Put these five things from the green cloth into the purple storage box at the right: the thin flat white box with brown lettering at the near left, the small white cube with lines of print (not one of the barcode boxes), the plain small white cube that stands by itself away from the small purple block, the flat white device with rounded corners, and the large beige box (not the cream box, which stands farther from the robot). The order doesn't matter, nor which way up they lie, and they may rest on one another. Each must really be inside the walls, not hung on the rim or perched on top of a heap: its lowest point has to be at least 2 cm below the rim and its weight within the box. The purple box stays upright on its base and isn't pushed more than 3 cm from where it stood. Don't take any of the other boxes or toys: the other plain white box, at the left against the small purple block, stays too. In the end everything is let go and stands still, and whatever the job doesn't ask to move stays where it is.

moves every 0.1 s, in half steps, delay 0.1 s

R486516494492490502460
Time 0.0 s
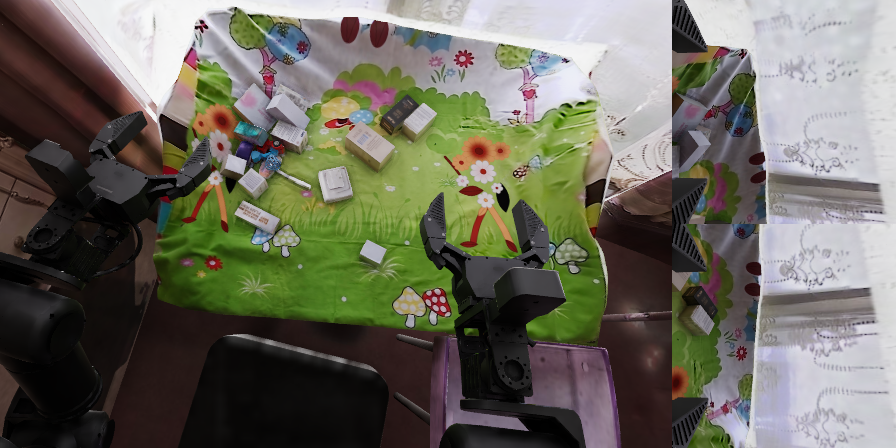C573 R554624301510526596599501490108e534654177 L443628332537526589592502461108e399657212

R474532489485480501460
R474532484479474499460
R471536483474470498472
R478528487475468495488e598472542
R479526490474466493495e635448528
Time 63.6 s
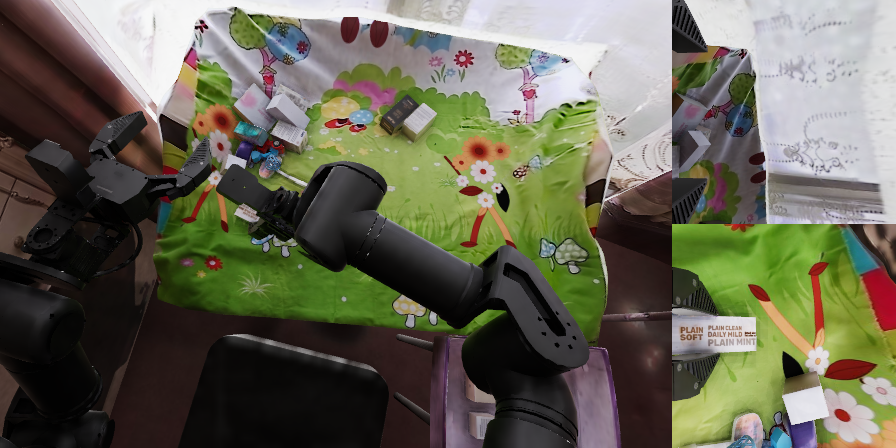C573 R461685309455586523546500589034e552611244 L443628332537526589592502461108e399657212

R500500500500500500480
R500500500500500500480
R500502500
hold
R502484499
R502466499
R500434504
R500416504
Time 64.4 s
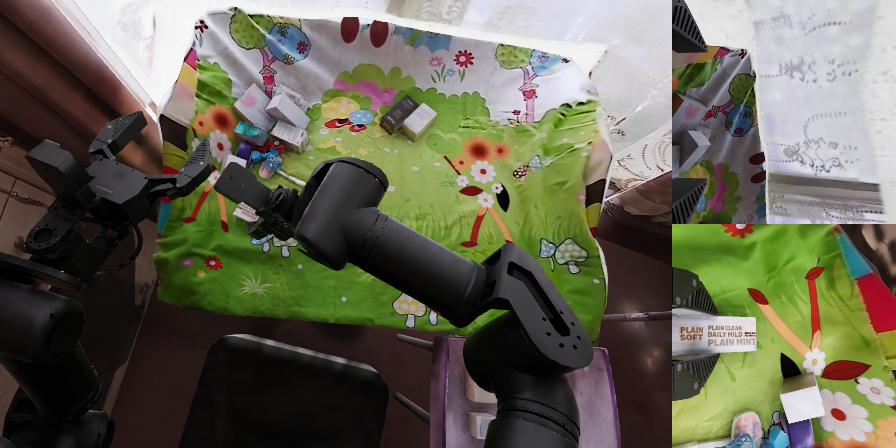C573 R462681308455587522546501589034e553610244 L443628332537526589592502461108e399657212

R510418497
R519430488
R526456489
R522472491
R514488493e517482498
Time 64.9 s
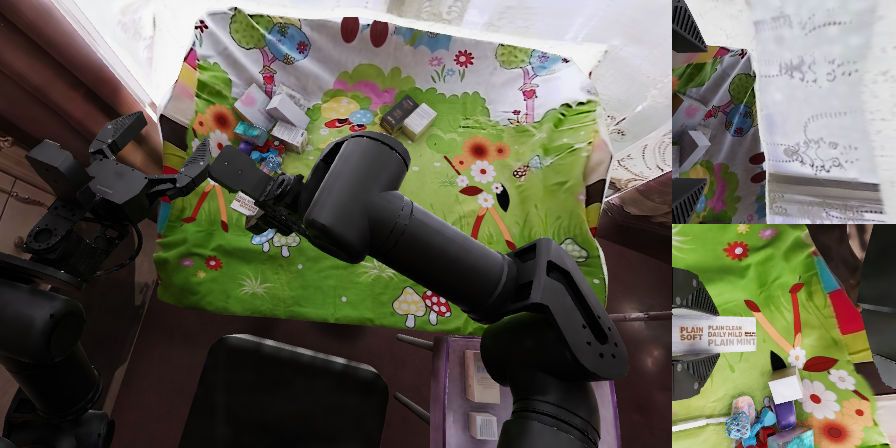C573 R465665305455586523546501589034e556605245 L443628332537526589592502461108e399657212

R504494498e508482503
R504498503
hold
hold
hold
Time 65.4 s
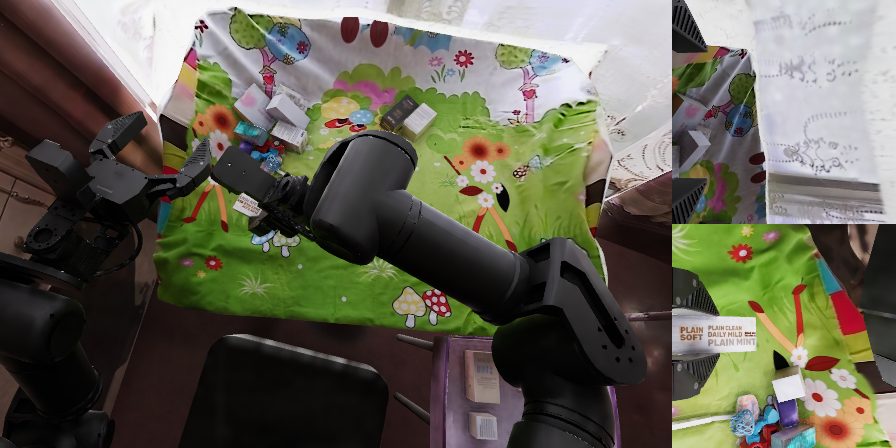C573 R466664305455586523546500589034e559603244 L443628332537526589592502461108e399657212

hold
R517500489500502500490
R533500476500506500490
R564502454499512498490
R584502437500516500490
R601502429500522500490
R605502424500526500490e591500406
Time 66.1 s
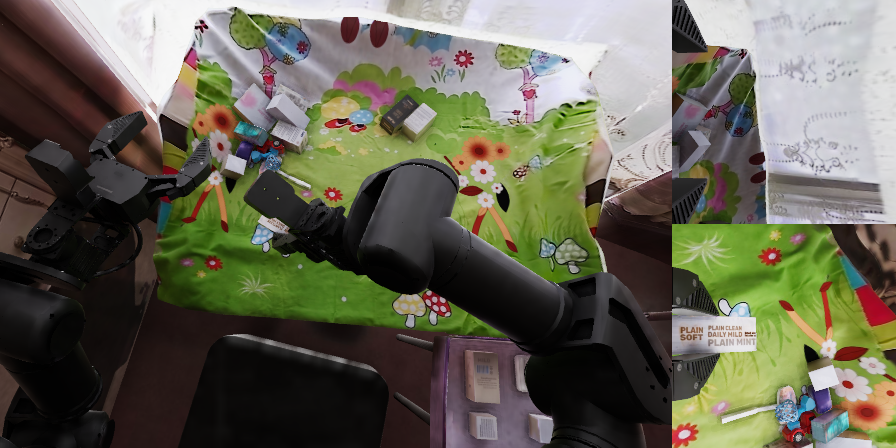C573 R481664295458587528555500583034e571605234 L443628332537526589592502461108e399657212

R607502423500528500490e590488396
R611504423499530498490
R606504421500532500490
R607502423500534500490
R608504418497536499490
